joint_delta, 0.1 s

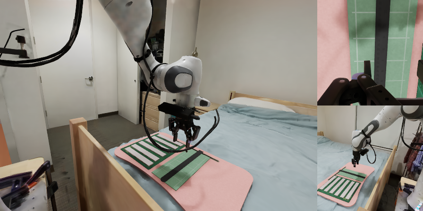R joints -12 23 3 -116 -2 139 -12, 593 -89 159, 0 0 -100, -11 99 0, 59. Camera 156 -421 458, 64 72 -26, 76 -65 7

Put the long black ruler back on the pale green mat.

done
